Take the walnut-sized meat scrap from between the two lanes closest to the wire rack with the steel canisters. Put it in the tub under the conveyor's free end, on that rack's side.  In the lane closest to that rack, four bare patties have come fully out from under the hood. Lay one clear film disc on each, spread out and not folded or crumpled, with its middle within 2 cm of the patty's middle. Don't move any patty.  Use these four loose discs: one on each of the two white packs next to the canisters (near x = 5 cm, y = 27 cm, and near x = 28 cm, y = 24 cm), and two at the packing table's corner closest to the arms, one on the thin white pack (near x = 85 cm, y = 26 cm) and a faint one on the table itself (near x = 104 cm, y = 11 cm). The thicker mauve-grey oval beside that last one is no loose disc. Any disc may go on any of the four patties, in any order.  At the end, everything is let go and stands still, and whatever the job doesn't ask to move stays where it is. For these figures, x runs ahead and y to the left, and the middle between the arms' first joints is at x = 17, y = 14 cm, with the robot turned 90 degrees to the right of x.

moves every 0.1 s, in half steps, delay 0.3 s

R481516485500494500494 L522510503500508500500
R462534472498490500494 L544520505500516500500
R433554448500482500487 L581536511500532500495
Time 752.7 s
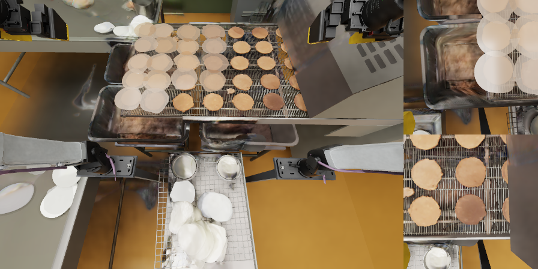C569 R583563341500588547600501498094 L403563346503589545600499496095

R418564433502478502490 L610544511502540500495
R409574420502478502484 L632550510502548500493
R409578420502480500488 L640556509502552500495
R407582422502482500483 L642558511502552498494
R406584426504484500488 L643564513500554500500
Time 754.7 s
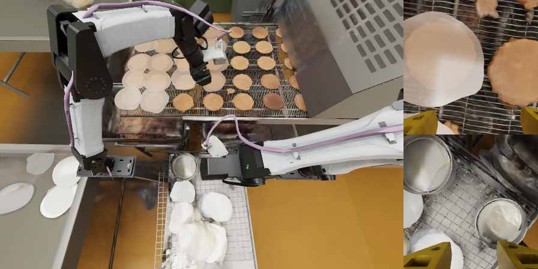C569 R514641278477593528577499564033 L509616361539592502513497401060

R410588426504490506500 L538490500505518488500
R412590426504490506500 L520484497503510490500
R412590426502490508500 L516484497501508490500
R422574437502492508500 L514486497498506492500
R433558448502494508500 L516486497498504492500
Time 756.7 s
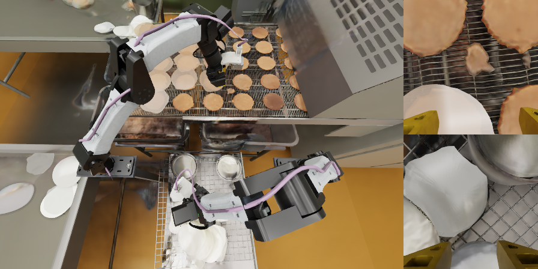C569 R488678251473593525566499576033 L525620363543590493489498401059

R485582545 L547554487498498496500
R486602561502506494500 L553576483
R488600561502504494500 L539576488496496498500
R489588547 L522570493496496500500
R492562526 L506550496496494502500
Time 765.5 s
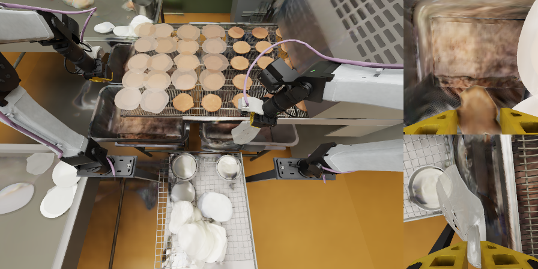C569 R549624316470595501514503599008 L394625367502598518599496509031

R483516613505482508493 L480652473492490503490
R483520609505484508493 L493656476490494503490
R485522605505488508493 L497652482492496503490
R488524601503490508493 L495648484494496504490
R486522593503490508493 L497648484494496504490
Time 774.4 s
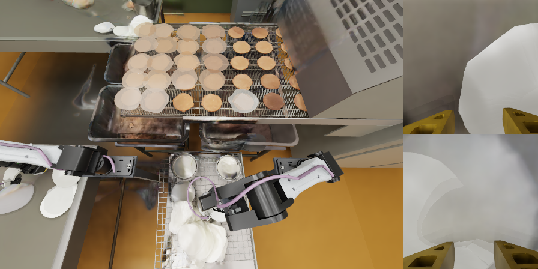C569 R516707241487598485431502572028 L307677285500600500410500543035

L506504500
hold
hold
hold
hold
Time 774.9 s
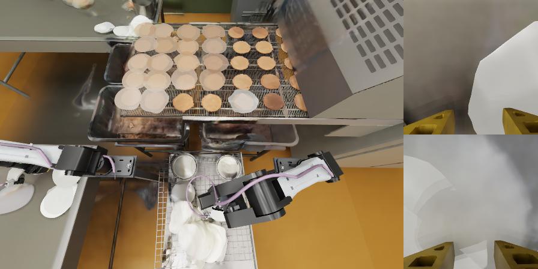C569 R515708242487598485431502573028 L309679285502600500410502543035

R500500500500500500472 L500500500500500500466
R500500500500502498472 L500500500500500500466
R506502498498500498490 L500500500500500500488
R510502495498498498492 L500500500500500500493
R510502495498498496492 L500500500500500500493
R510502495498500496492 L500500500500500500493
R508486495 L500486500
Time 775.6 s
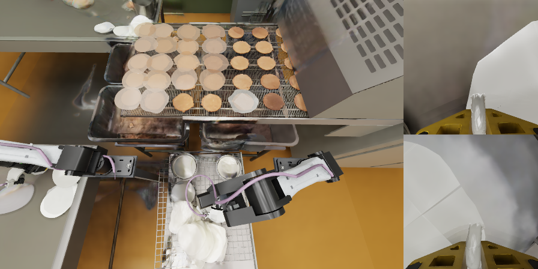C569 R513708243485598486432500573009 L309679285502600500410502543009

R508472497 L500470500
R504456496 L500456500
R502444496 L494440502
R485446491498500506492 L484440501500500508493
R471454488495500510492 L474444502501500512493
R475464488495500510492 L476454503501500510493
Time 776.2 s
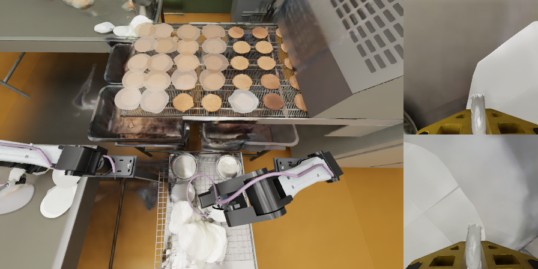C569 R517707244490599487432503573009 L312679284505600500410505543009

R481470491498500506492 L480462503502500508493
R481470491498500506492 L480462503500500508493
R479470491498500508492 L480462501500500508493
R478474493498500508492 L482466501500500508493
R488484495 L486478501500500506493
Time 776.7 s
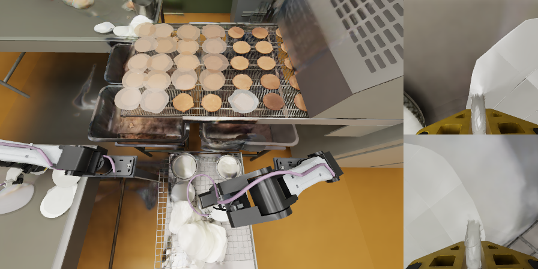C569 R517704244490599487432503573009 L311676285505600500410504543009

R496494498 L494492500
hold
hold
hold
hold
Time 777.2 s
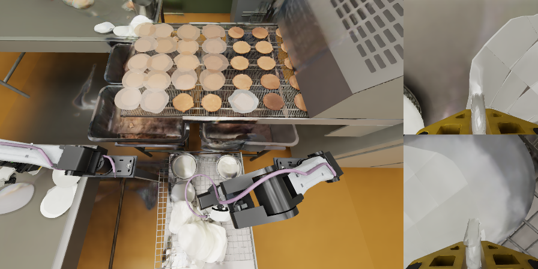C569 R515701243487598486432502573009 L309671285501600500410501543009

hold
R502470500500510500492 L506470498494512504493
R504440502500520500492 L512440497490522505493
R504396504500534500492 L522390499481540511493
R502370506502544498492 L522358501477556519493
R507358512504552498492 L533346522477572523493
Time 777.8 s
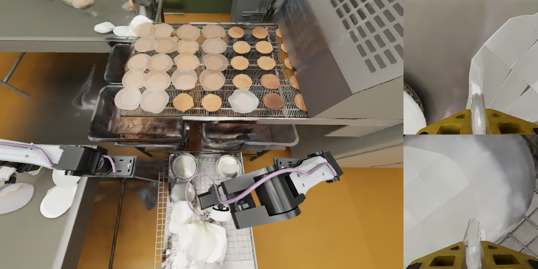C569 R515698243487598486433502574009 L310670285502600499410502544009

R509358517504556500492 L544352539477582521493
R526368536506556500492 L560378568479588515493
R541378549506554498492 L569398586483592511493
R562396570508548498492 L584424605488594505493
R573410585506542498492 L591438612492594502493
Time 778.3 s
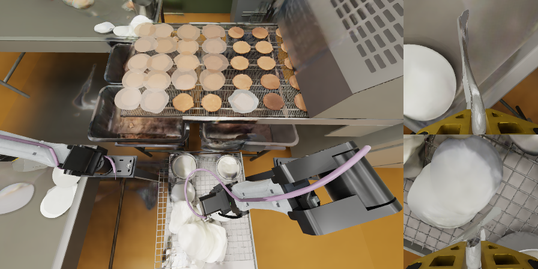C569 R518669243486598488454504589009 L317640292486599491434497575009

R584432603508536498492 L601446610494592500493
R589448610508528497492 L610450605496592498493
R595456610508520497492 L620448596498592498493
R599460610506514496492 L625448590498592498493
R598458606506510496492 L630448576498592498493
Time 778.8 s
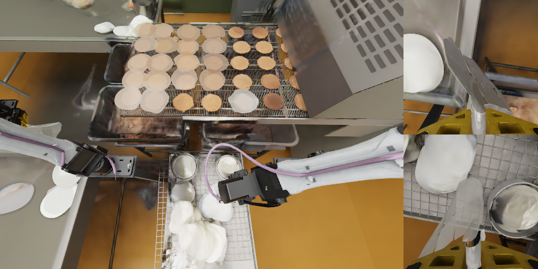C569 R533646256484598492479504598009 L335622315477597497490500599009

R598458602506504496492 L630450566500592498493
R598458596504500496492 L631450550500592496493
R598458594502496496492 L632450538500594496493
R598458592500494496492 L629452528500594498493
R596456592500488498492 L627452524502594498493
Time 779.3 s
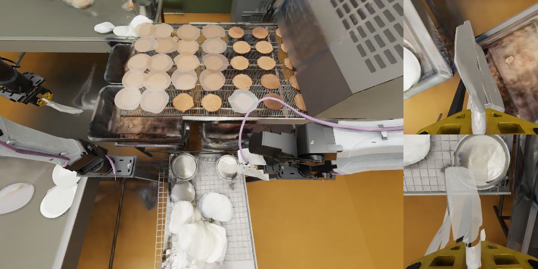C569 R554635279484599498498502600009 L363609332480598509549502587009

R584450601502484500492 L625454520504594498493
R573448611504480502493 L625456518506594498493
R559460620504476502493 L623460516508594498493
R548478623500476500493 L624464512506592496493
R528496626498478500493 L624472504504592496493
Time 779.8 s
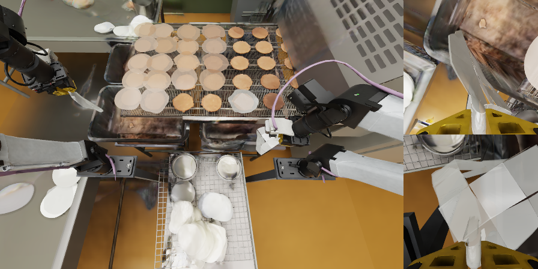C569 R576626299486599500512501599008 L391600335490598515591502542009

R516506633500482502493 L626476500504592496493
R508512631500488502493 L627484492504592496493
R506518625500492502493 L625486488504592494493
R505526617 L622492475504590494493
R507530611 L620496467502590494493
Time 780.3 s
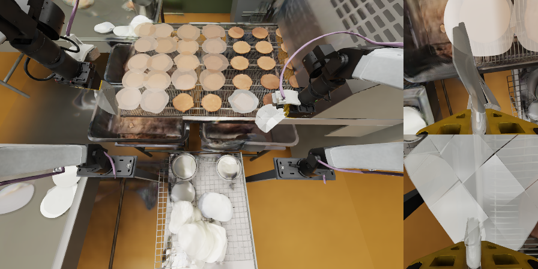C569 R583624324486599498506502600008 L417596334502598517598502480009

R508534603 L615500453502592494493
R508536601 L610504443500592494493
R506534591 L605514430500592494493
R507534583 L603524422498592494493
R509524555 L609550423496584496493
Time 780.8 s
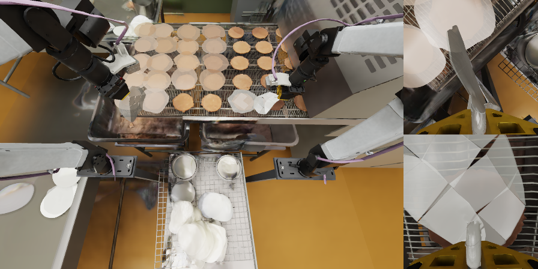C569 R584629347486599499503502600008 L441596326513598513568501427009

R508518531 L615572429496576498493
R509514515 L611598453494558502493
R507512512 L604614474492542505493
R507512512 L583610519492528507493
R507512512 L567600552492522507493
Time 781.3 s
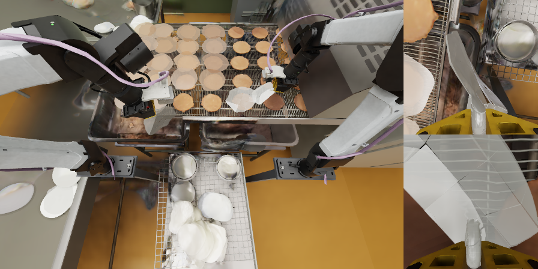C569 R584632357486599499503501600008 L465602312522597507516503401009

R505512508 L541574587492516503493
R504508502 L531542616496512498493
R502504500 L526520630500510492493
L526520628500512492493
L521528618498512492493
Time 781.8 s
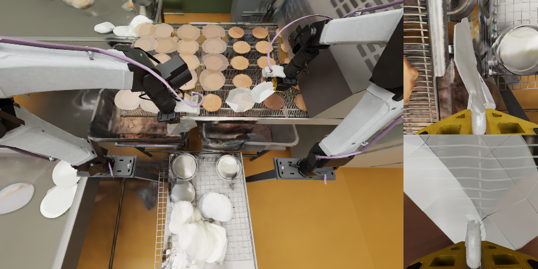C569 R584633359485599498503502600008 L478622319516599499502499400009

L517536609498510494493
L514538601496510494493
L514540597496508496493
L511538589496508496493
L509536579496506496493
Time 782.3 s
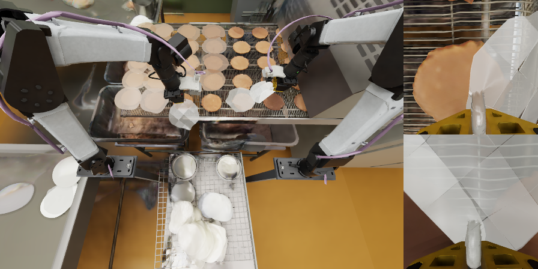C569 R584634359485599498503502600008 L480626344518598500501500400009

L507526551496506494493
L506518528496506494493
L505514512496504496493
L507514510496504496493
L505516508494502496493
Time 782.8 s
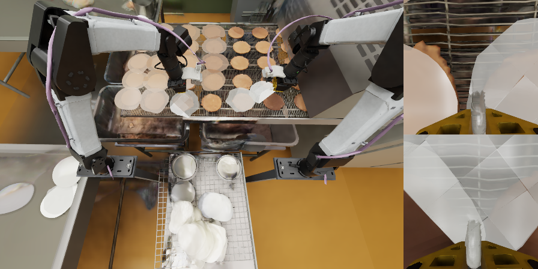C569 R585634359485599498503502600008 L481631358518598500499500400009

L505516508494502496493
L502514506
L502506504
L502500504
hold
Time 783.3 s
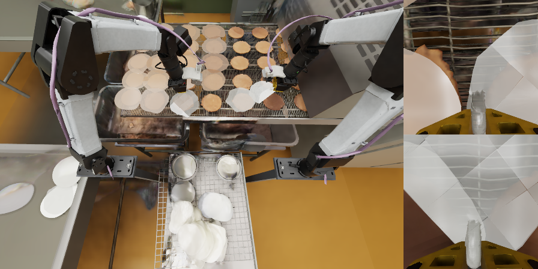C569 R585634359485599498503502600008 L482632359519598498498499400009

hold
hold
hold
hold
hold
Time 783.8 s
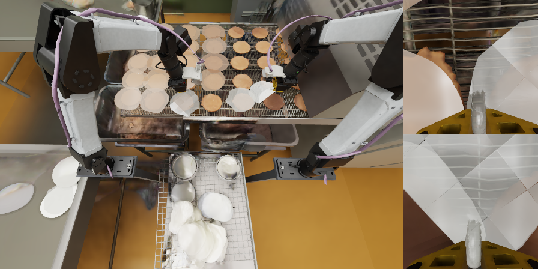C569 R585634359485599498503502600008 L482633360521598498497498400009

hold
R509478487498500496493 L500500500500500500521
R516458473498500492493 L500500500500500500521
R520430461503502490493 L500498500500500500516
R521404459509504489493 L500494500
R515388449511508491493 L498464500
R510390440508514493493 L496436502
R502402428506518494493 L473402512504488500500
R499410420506520494493 L450376523508478498500
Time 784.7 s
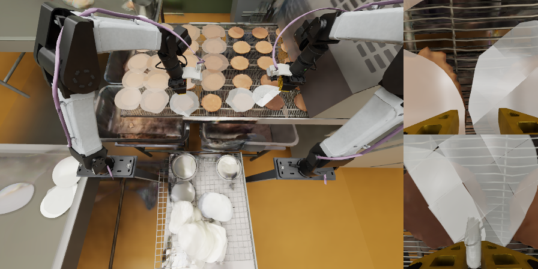C569 R586624352487599495503506600008 L482632360520598497497498400029

R496432404506520496493 L404384530510460499500
R495454387504522498493 L373398538516446497500
R490480377500520500493 L346428523512436503500
R490494377500520502493 L330462495503430508500
R489522387500518502493 L329482473497428510500
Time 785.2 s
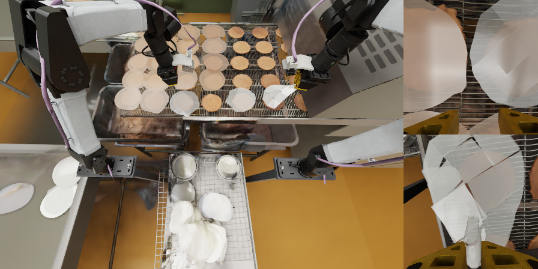C569 R587605337487599500514502599008 L471617362519598497510495401029

R488544399500516504493 L330484463497424510500
R491566425496512504493 L337480450499422510500
R491576453498510502493 L342478438501420510500
R492580471496506502493 L344484428499420510500
R493578476 L344492424497418510500
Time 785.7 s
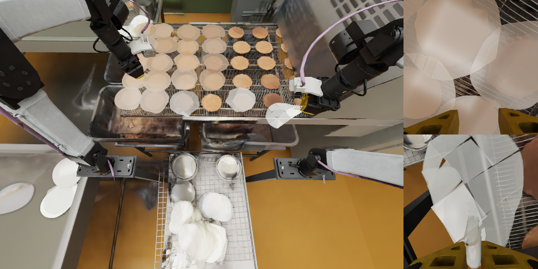C569 R586608314486599502525501597008 L433610361514599505559496419029

R495550480 L345502420496420508500
R495528482 L349510417494424508500
R495514486 L351518417494430508500
R495510488 L353522419492434505500
R495510486 L355528419492440505500
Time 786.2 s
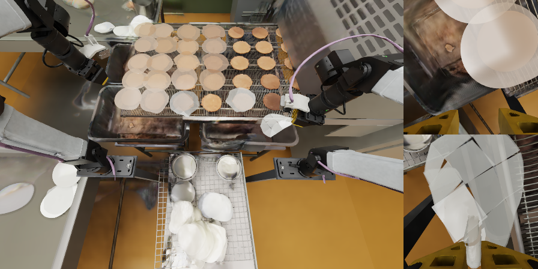C569 R585619312486599502527502596008 L403608350507599510591498458029

R495510488 L356534425494446506500
R497508490 L365546415492454503500
R498502496 L372554406488458501500
L385554391488462499500
L391550383490462499500
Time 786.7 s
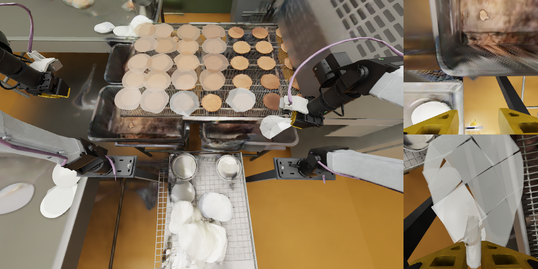C569 R585620310486599501527503596008 L369611336501600510600499506029

L404548374490464499500
L412546368490464499500
L424544361492466500500
L433542356492466500500
L445538350492468500500
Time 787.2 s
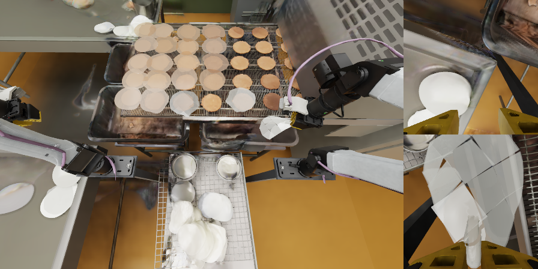C569 R585620310486599501528503596008 L343620313500600506592498539029

L453536347492468500500
L464532343492468502500
L472528342492468503500
L490528341492468502500
L500530340492468502500
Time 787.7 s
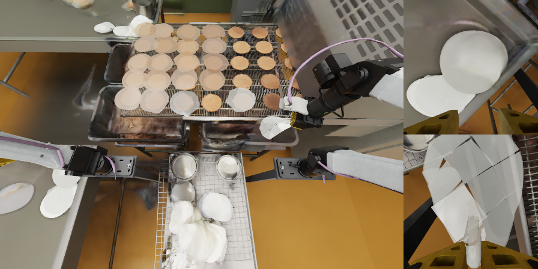C569 R585620310486599501528503596008 L331630281502600504576496565029

L513540351492472500500
L521550359492474500500
L518564407494486498500
L513574449496494498500
L509552485
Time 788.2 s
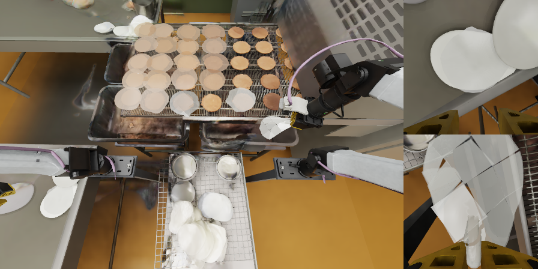C569 R585620310486599501528503596008 L331638248502600503554497584029

L514530503
L520514505
L518512505
L518512505
L518512505
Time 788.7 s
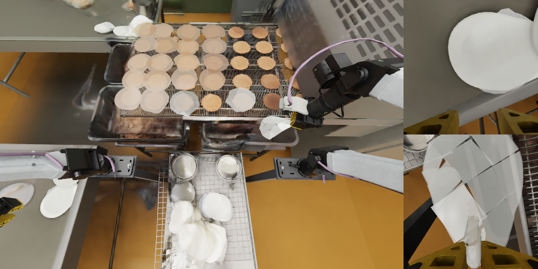C569 R585620310486599501528503596008 L331647238501600501550499587029

L516508505
L510504501
hold
hold
hold
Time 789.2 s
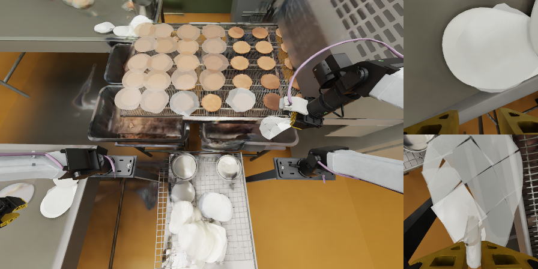C569 R585620310486599501528503596008 L333648239502600502550497587029

hold
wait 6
R499472510510498495493 L492524496
R499444522519494491493 L487552491
R501414546535492484493 L485592485
R504394568549494479493 L489622485502502492500
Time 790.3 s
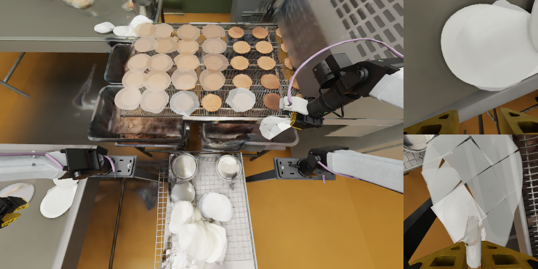C569 R585620310486599501527503596008 L333649238502600501550498586029

R507400583560496476493 L493616486502502494500
R511410589566500474493 L489596485
R514430597572504474493 L485564485
R516442597574506475493 L485548487
R521462589572508474493 L487526489
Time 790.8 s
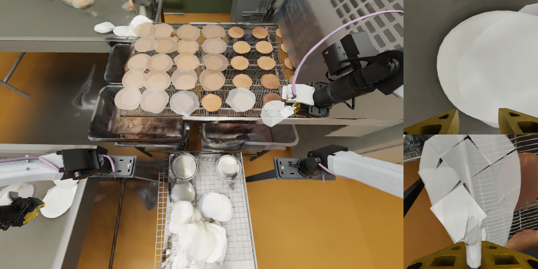C569 R581605321491595531516471594008 L331670237503600501551498586029

R525484580564508472493 L487514489
R527490578564506472493 L487506489
R525490578562506472493 L487506489
R523494574562504472493 L487506489
R523500574558506472493 L487506489
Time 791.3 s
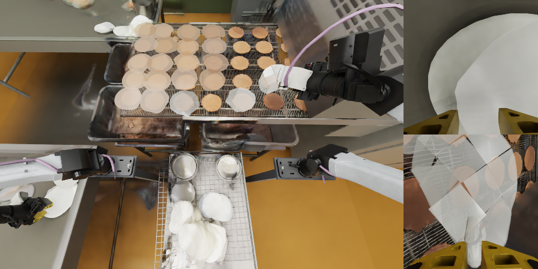C569 R579596342496566575514427566008 L331675237503600501552498586029

R522512567550506471493 L491504491
R524520566544506473493 L496504496
R526526540522508475493
R521532517499506480493
R516516505497506488493
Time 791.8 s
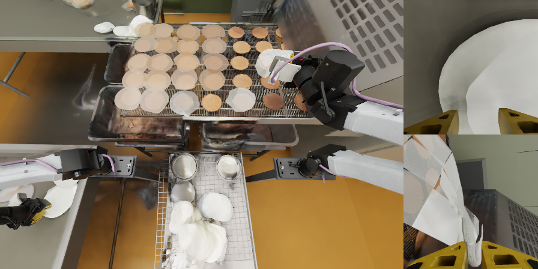C569 R578589360497516599509402517008 L329676235502600500551499586029

R516500505500506494493
R514504505498506496493
R514506505498506496493
R514506505498506498493
R510502503
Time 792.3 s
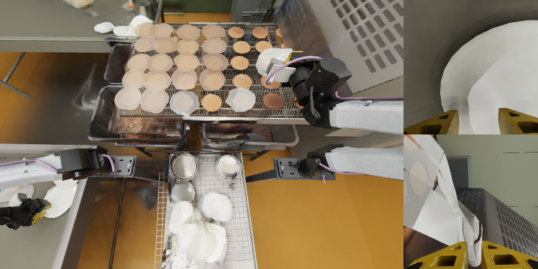C569 R579592363499511599501401511008 L329676235502600500551499586029

R506498502
R504496500
R504496500
R504496500
R502496500
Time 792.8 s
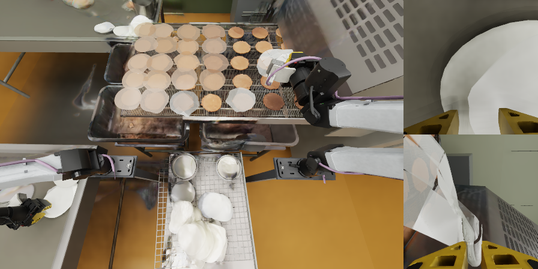C569 R580593363500512599500401512008 L329676235502600500551499586029

R502496500
hold
R500496502
R500496502
R498496502
R499498478484508503493 L500500500500500500472
R499502456466516504493 L500500500500500500472
R498478438461526512493 L500500500500500500491
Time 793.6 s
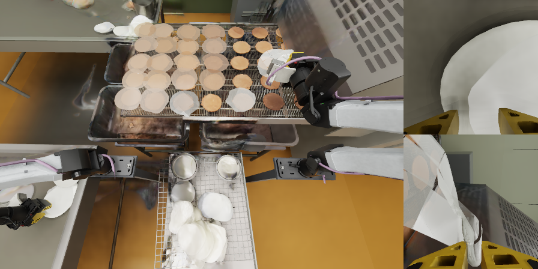C569 R581593363501512599500401512008 L329676235502600500551499586029

R494452438467532520493 L500500500500500500493
R498454436466538526493 L500500500500500500493
R498464436466542530493 L500500500500500500493
R494468438466544536493
R488474439465546540493
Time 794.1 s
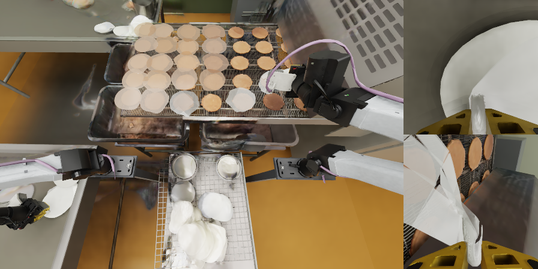C569 R582600350513549586497414550008 L329676235502600500551499586008

R484484439463546542493
R476494436463546546493
R470504432463546550493
R466510428461548550493
R467516424461550550493
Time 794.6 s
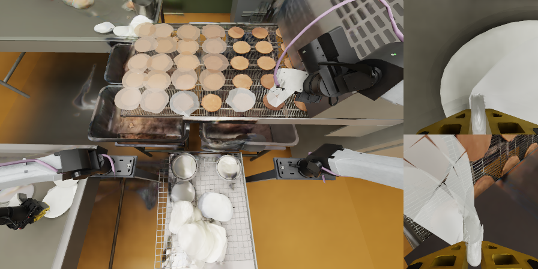C569 R585596333528578556521438575008 L329676235502600500551499586008

R469520422463554550493
R471526418467558550493
R475528416467562550493
R479546419471560548493 L500484500
R483570417471556544493 L500470500
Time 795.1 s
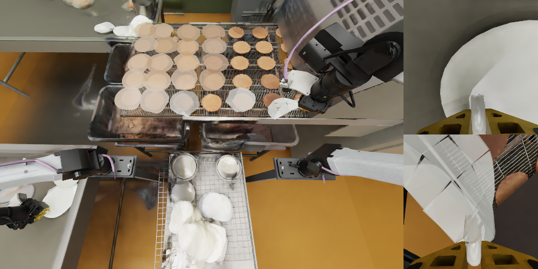C569 R584598316521595524556468577008 L329676235502600500551499586008

R484590433474542534493 L498456498
R481594455482528527493 L492440496
R484596473487516517493 L483442491496500508493
R487596477487508511493 L479452489495500510493
R491590481490506507493 L482464493496500508493
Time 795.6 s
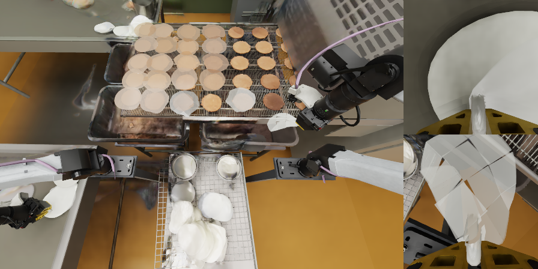C569 R583609303504600507583493555008 L331675236506600502551495586008

R495588482490504505493 L488470493498500506493
R495560482490504503493 L486470493498500506493
R497532480490502503493 L486470493496500508493
R495514486494502504493 L484474493496500508493
R493512490494502504493 L490482497
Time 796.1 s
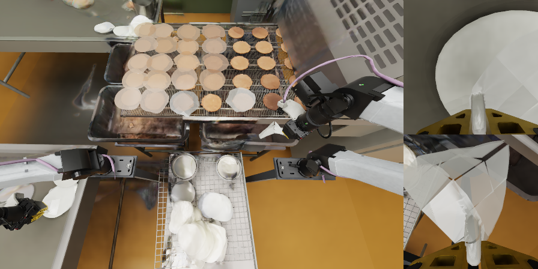C569 R582627302499600506586498552008 L331672236505600502551496586008

R493512490494502504493 L500496502
R495512488494502504493 L504502502
R495510488494500504493 L504502502
R497506492 L504502504
R496502498 L504502504
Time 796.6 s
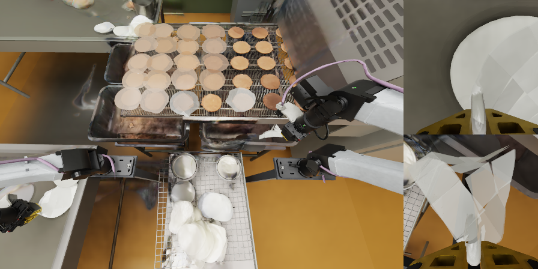C569 R582629301499600504586499551008 L328668235502600500551499586008

L504502502
L504502504
L504502504
L504502504
L504502504
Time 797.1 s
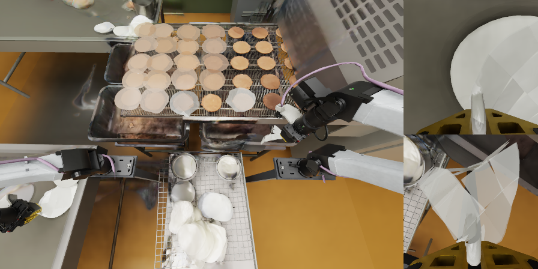C569 R582629300498600501586501551008 L329668235502600500551499586008

L504502502
L504502502
hold
hold
hold
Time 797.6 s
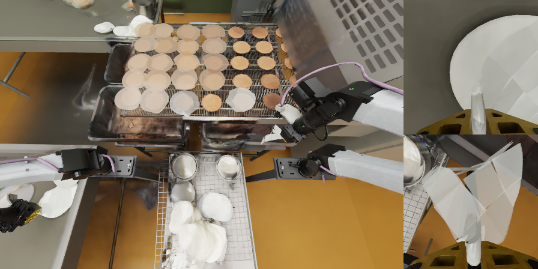C569 R582629300498600501586501551008 L329668235502600500551499586008

hold
hold
hold
hold
hold
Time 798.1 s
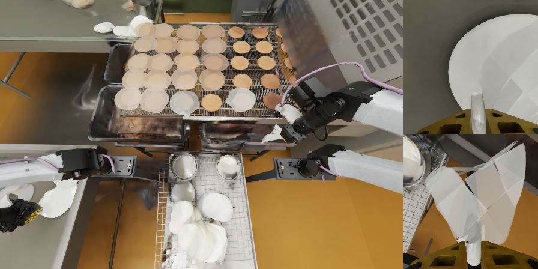C569 R582630300498600501586501551008 L329668235502600500551499586008

hold
hold
hold
hold
hold
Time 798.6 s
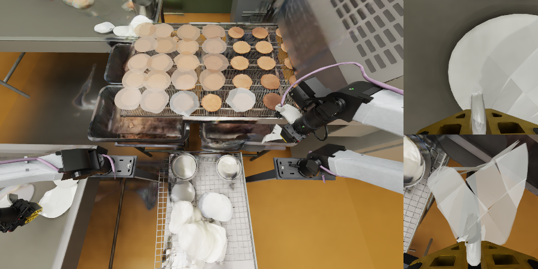C569 R582630300498600501586501551008 L329668235502600500551499586008

hold
hold
hold
hold
hold
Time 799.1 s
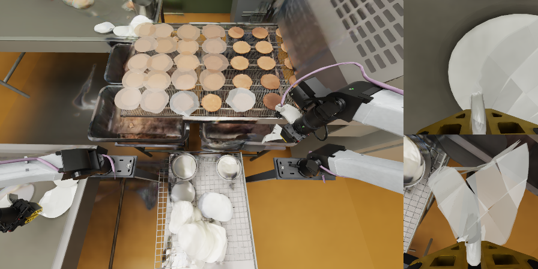C569 R582630300498600501586501551008 L329668235502600500551499586008

hold
hold
hold
hold
hold
